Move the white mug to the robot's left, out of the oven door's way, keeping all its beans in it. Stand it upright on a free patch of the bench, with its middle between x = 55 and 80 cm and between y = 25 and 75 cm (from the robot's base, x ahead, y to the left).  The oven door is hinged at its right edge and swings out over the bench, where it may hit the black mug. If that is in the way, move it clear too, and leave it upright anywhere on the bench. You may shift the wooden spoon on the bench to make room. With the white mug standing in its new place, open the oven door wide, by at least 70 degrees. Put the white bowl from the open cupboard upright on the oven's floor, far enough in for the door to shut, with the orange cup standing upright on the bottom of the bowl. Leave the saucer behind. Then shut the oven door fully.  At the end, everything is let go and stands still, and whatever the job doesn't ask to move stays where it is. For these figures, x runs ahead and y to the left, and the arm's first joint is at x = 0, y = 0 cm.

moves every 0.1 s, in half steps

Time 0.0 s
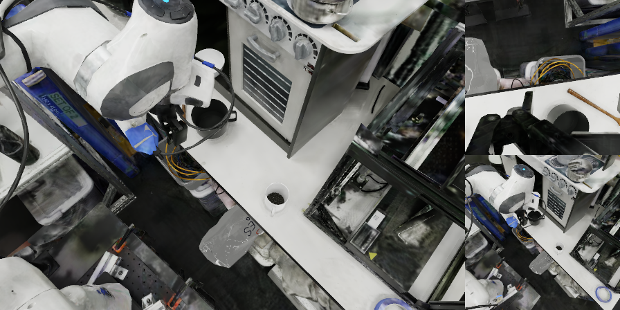C564 R458643340473596509441476577087e403567239

R520518497500500496460
R543536493500498492460
R579566487503496484460
R609588481503494476468
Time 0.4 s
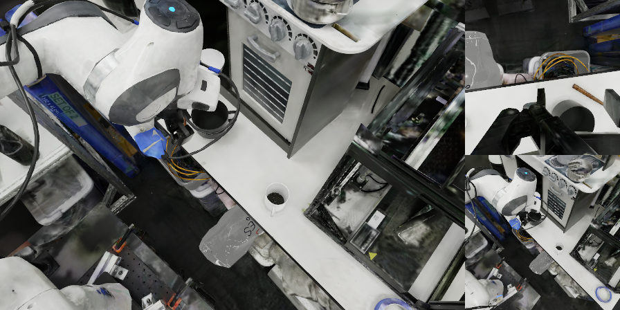C564 R463648340476597509440478577059e404567241

R628604474504494472477
R634610472504492470487
R634612472504492470500
R636612472504490470500
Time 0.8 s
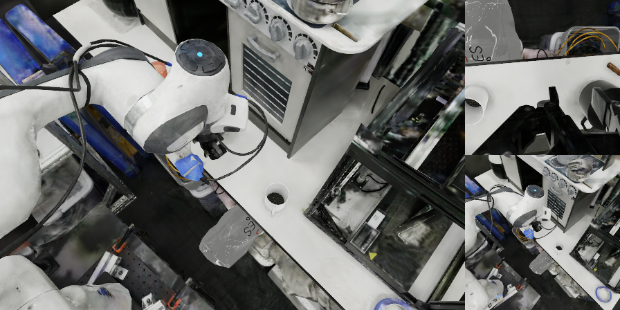C564 R480662337488599511436484575041e408567244

R636610472504490470500
R636610474502490470500
R638610474502490470500
R638610476502490468500
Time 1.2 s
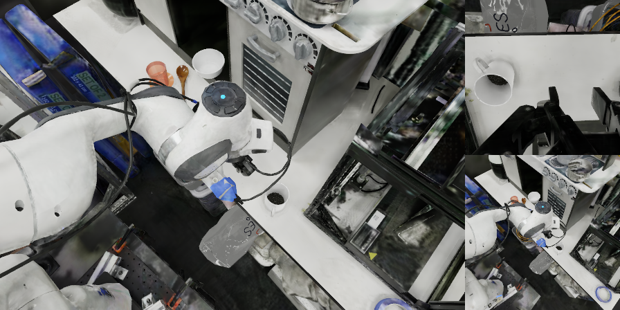C564 R502681333504599514432493573041e417567253

R634606476502490470500
R630604476502490472500
R609586481501492476500
R591568483501492480500
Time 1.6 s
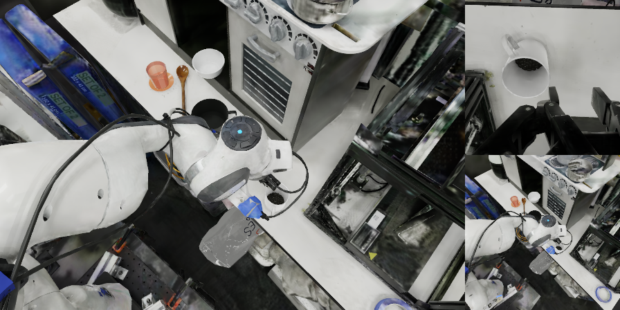C564 R519696329516598515429501571041e427570261

R560538494501494486500
R540514500501496490500
R526498506500496494500
R520492505
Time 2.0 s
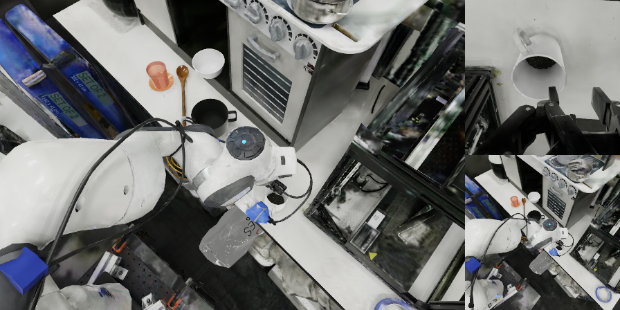C564 R523701328519597515429503570041e431572265

R518490503
R516494501
R512496499
R510498499
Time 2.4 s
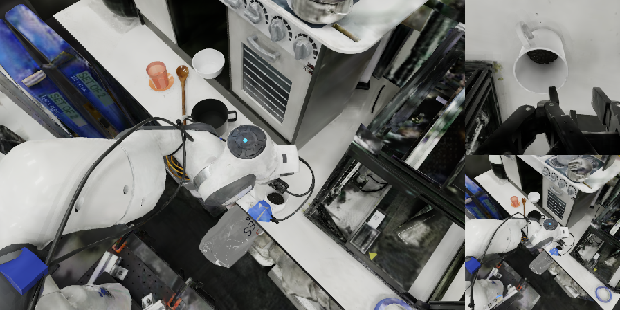C564 R524699329520597516428504569041e431572265

R506500496
R504502498
hold
hold
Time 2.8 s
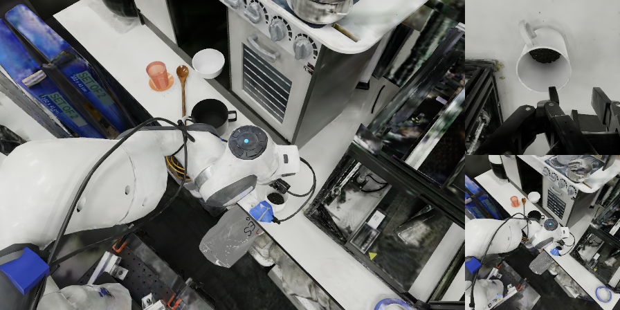C564 R525700329521597516428504569041e432573265

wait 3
R500518500
R502538500
R502558502
R502572502
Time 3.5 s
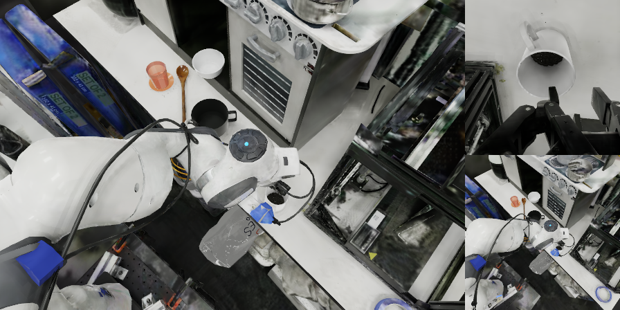C564 R526704328521597515428505569041e434574267

R500574504
R500572506
R498556508
R497540510
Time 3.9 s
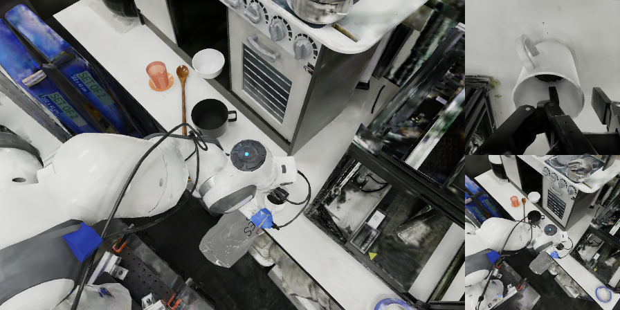C564 R526715328521597514427506568041e439578272

R497528512
R497520512
R497514510504502502460
R495510510504502502460
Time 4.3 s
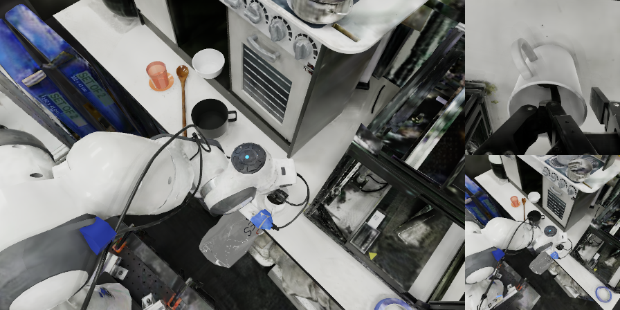C564 R526718328521597514427506568033e441579273

R496506508504502502462
R495504510504502502472
R496502508504502502481
R496502508504502502492
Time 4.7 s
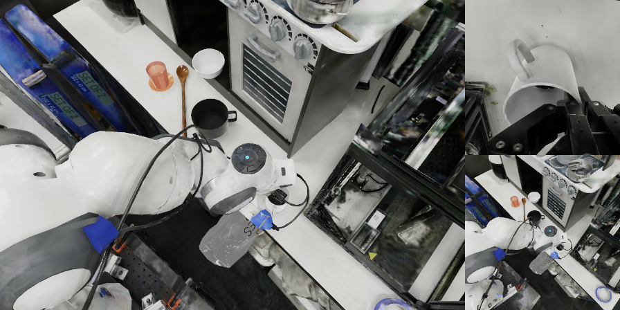C564 R526718328521597514427506569007e442579274

R493484510504502502493
R491468511504502502493
R489456511504502502493
R487444509
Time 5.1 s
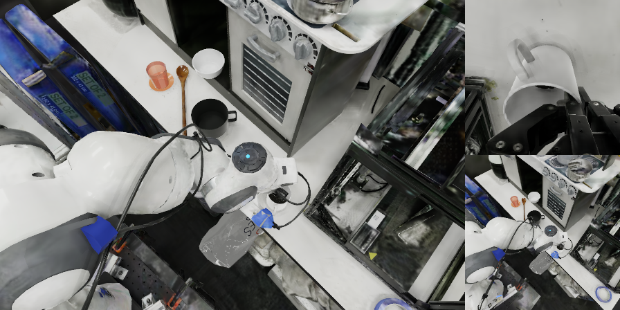C564 R527717329522596515428506569007e441579274

R482450507
R480462503
R478474501
R478482499
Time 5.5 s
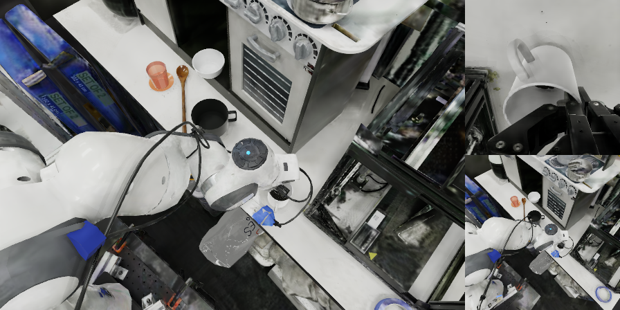C564 R528713330523596516428506569007e440578272

R478486499
R478486499
R482486499
R486488497
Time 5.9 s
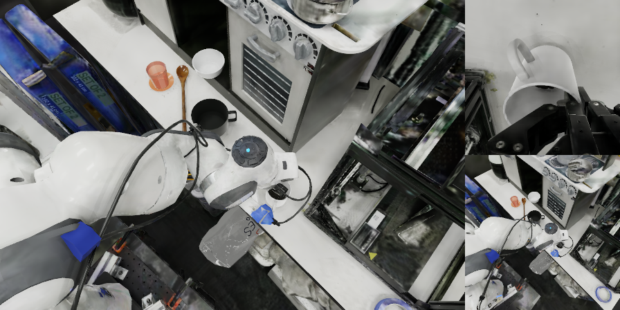C564 R526712330521597516428504569007e439577271

R490492495
R494498494
R498502496
hold
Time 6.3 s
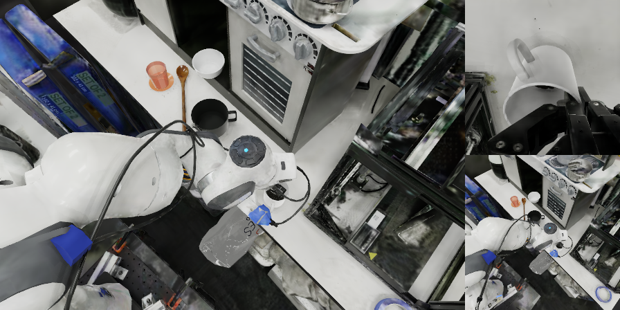C564 R525711330520597515428504569007e437576270

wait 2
R504502502
R504502502
R504502502
R504502502
R504502502
R504502502
R481486517
R460472532
R423448555
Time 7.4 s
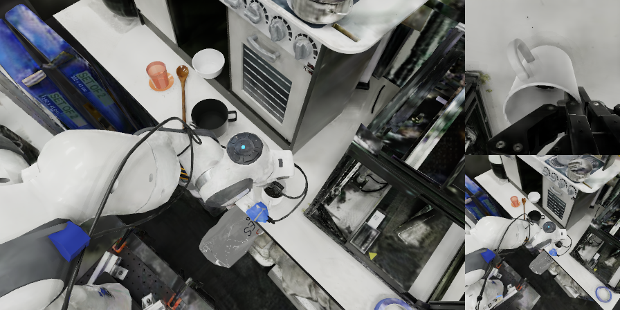C564 R522710333521597516428504570007e435576270

R392428568498496500493
R365416574498494500493
R355412573498492500493
R353418573498492500493
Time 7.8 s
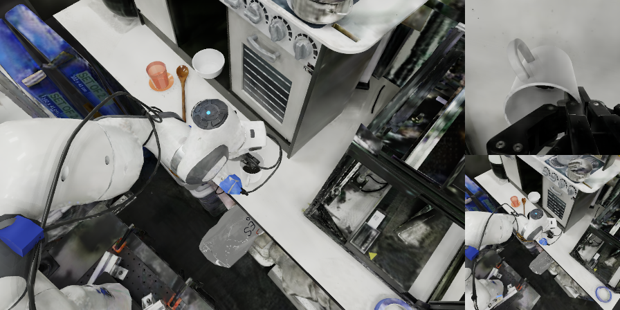C564 R504699348520596517426503567007e426572267

R355428573498490500493
R357438578496486498493
R359448582496484498493
R360456588496480498493
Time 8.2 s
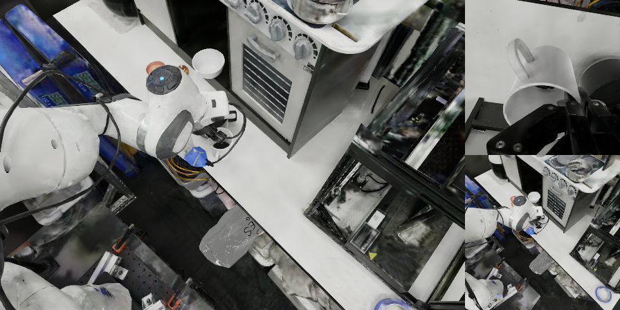C564 R481690363518597519421502561007e418569263

R366462592496478498493
R372468600496476496493
R375474605496474496493
R379484611496472496493
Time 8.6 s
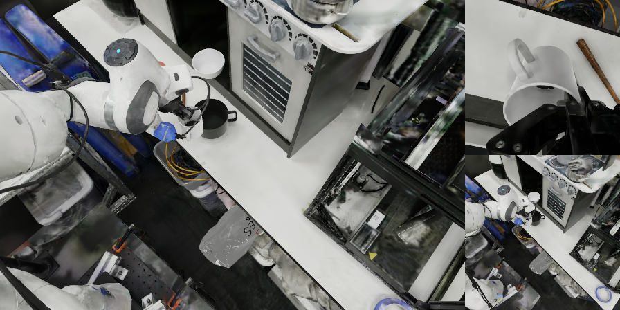C564 R459685378515596522413501550007e414569265

R381494617494470496493
R382504625494468496493
R382510629494466496493
R382512633496466496493
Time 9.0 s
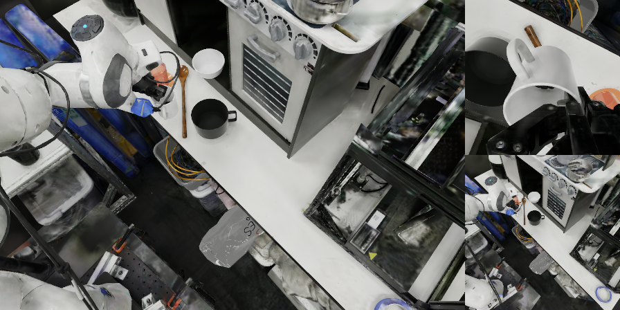C564 R440683392511596524407502537007e413571271

R384512635496464496493
R384512635496464496493
R383510637496464496493
R381510639496462496493
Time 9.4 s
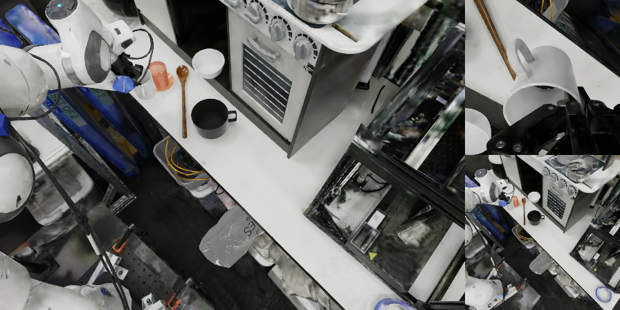C564 R417684412507596526402502518006e412577285

R381512641496462496493
R381514643496462496493
R381514645496462496493
R395534646498466496493
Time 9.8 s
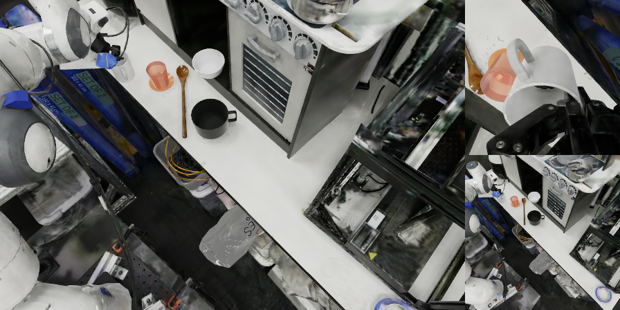C564 R396684429502597526400503499007e409587299

R409550647498468496493
R450586635498478496493
R483612623500484496493
R516630605500492496493
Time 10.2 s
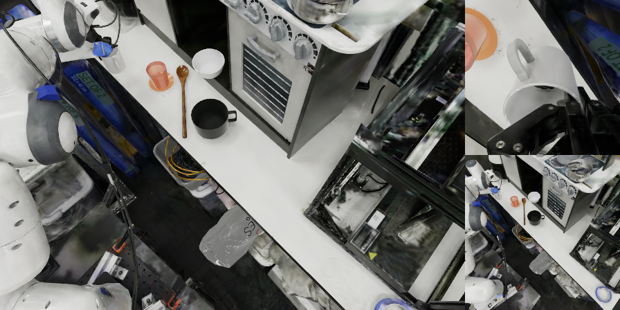C564 R385695445499597526401503487007e406603313

R532636592
R532618572
R523600555
R516572541
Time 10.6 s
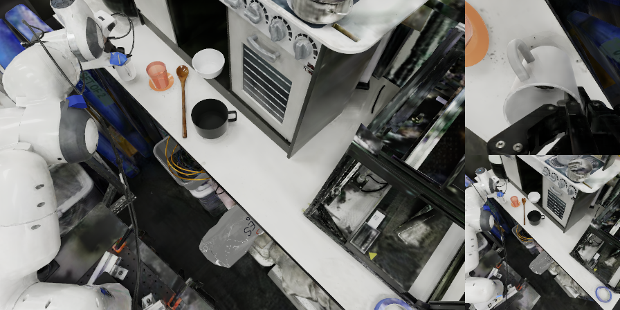C564 R387713452499597524401502487007e406618321

R512552533504498496493
R512528527504498496493
R515514523506498494493
R517506521504498494493
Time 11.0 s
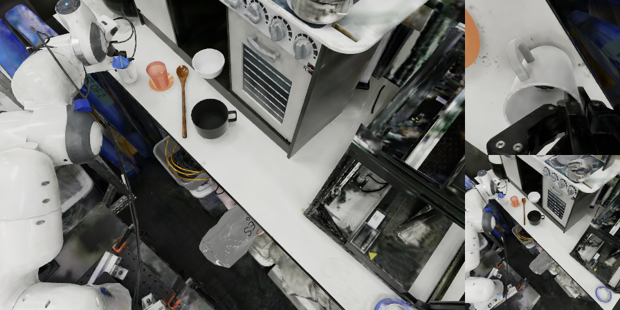C564 R386717453498597524401502486007e406623323

R517504519504498494493
R517506517504498494493
R519508513504498494493
R515508511
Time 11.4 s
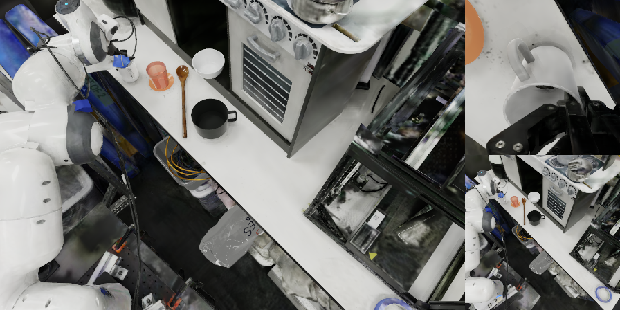C564 R388717455500597525401504486006e406624323

R509506509
R504502506
R502500504
hold
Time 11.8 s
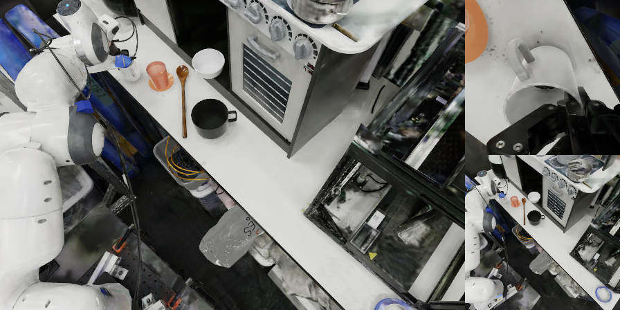C564 R388718456501597526401505485006e406625324

hold
hold
hold
R500498498498500502535
R500498498498500502535
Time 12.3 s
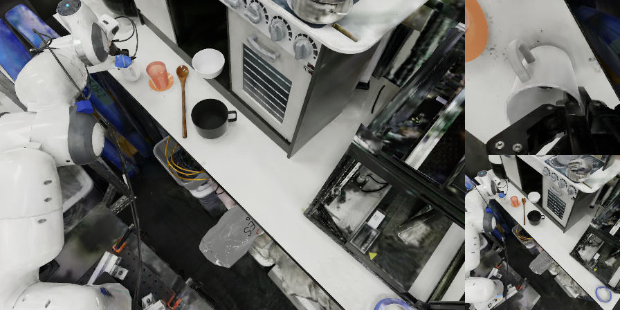C564 R388718456501596526401505485013e406625324

R500498498498500502533
R500502496498500502524
R498476492498500502515
R499450490498500502505
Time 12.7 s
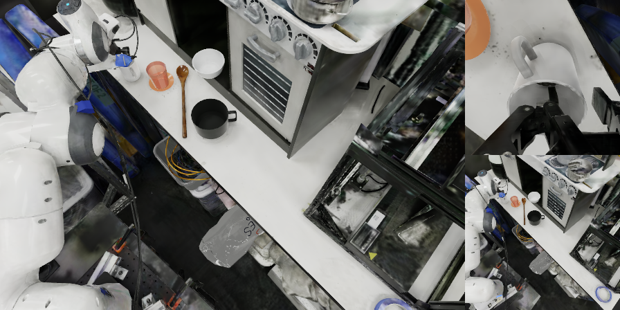C564 R389716457501596527401505486042e406624324

R501404484
R503364476496502502500
R537366444490516501500
R571386416486528503500
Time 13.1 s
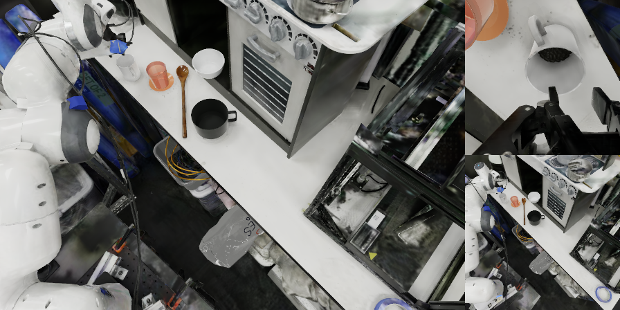C564 R392700457502596528401506489041e407617321

R605430386482540505500
R626466367480548505500
R639490358480554505500
R637498352480556505500
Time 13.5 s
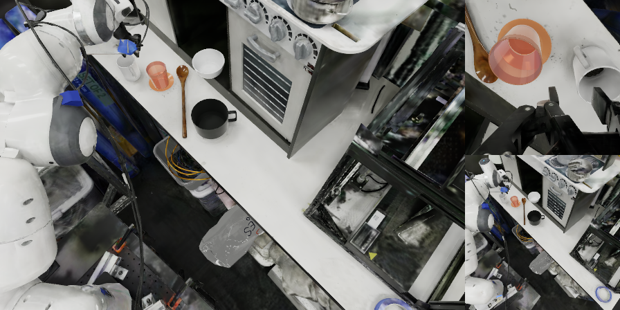C564 R412694445506598521401504510041e413605314

R635500354480558505500
R633500358482560507500
R632504364482560507500
R632508370482562507500
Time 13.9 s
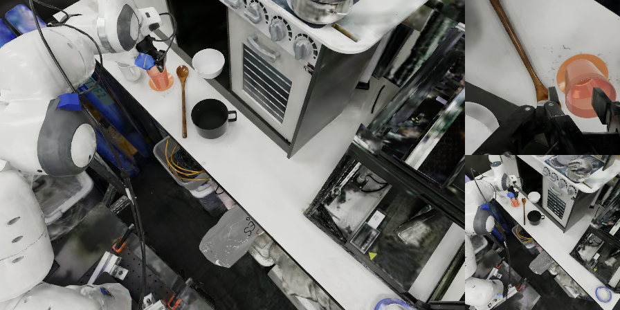C564 R435695430509599511407505536041e419597308

R632512376482562507500
R629516384482562507500
R623518391484560507500
R616520401484560507500
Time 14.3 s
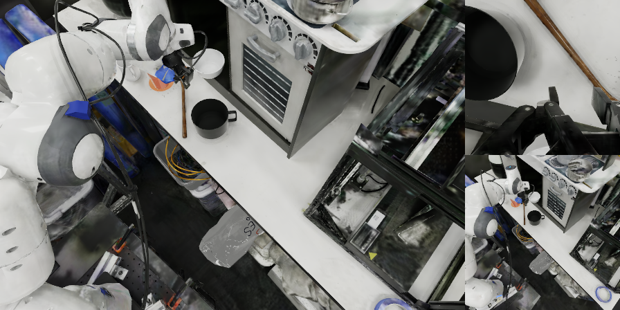C564 R458699416510600500421508561041e424595305

R591516417488552507500
R568512434490542505500
R533508456494528506500
R506506472496518506500
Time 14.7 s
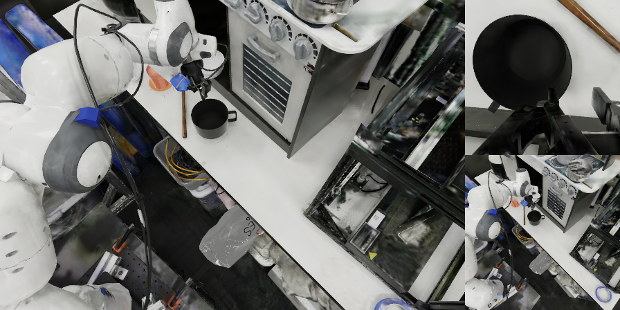C564 R471701407508599494432510573041e428595304

R489504483496512506500
R485502485498510504500
R485502487498510504500
R485500489498508504500
